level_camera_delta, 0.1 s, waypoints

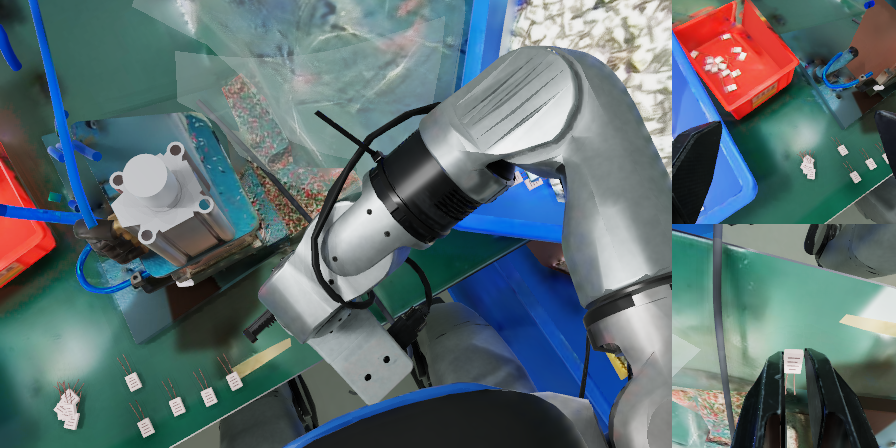R -18 700 54, -1 100 1, -73 0 -68, 9. L -276 543 -38, 3 59 81, 100 -4 -1, 82. Camera 747, 0 98 18, 100 0 0

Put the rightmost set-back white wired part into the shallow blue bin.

R511486500495512497491 L500500500500500500500
